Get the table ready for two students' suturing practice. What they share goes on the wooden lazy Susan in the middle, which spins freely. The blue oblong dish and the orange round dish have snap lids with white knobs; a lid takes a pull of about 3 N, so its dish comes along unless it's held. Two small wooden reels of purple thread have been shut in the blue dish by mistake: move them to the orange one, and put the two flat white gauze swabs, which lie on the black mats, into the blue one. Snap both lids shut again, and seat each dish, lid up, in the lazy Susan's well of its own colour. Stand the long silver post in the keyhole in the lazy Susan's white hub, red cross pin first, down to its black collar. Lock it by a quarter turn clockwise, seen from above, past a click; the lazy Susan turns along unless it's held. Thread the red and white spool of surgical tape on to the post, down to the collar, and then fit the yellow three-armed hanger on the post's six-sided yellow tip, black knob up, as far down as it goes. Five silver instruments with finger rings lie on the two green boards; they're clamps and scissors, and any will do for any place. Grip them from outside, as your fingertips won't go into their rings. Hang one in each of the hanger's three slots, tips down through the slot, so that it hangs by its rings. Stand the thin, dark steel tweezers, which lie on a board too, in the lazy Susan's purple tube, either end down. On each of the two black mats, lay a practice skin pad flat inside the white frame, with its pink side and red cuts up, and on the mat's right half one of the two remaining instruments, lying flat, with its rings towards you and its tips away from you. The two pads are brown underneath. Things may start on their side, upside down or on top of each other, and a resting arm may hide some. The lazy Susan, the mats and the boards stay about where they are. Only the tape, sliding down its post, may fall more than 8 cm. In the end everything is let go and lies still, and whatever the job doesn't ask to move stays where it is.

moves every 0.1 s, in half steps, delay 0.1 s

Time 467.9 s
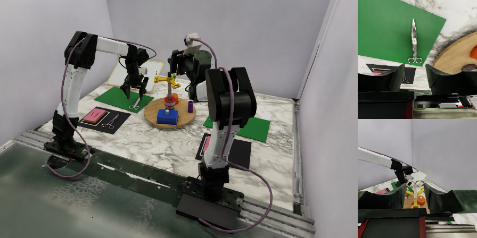C535 R498582473453475584588496548054 L445652510502599517598501481066

R506474498479492496490
R507458497488494496490
R505464496495496498490
R505468496
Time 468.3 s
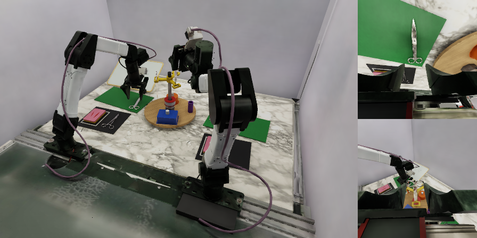C535 R499583474450489586586501551054 L445652510502599517598501481066

R504466494509498501490
R504458494516498502490
R505456496518498501490
R505452496518500501490
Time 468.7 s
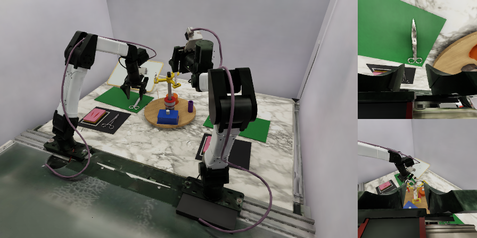C535 R499586474449493586586503551054 L445652510502599517598501481066

R505450496518500501490
R505450496518500501490
R503450497518500501490
R505450496518500501490
R503450497518500501490
R503450497518500501490
R503450497518500501490
R503452497518500501490
R503454497518500501490
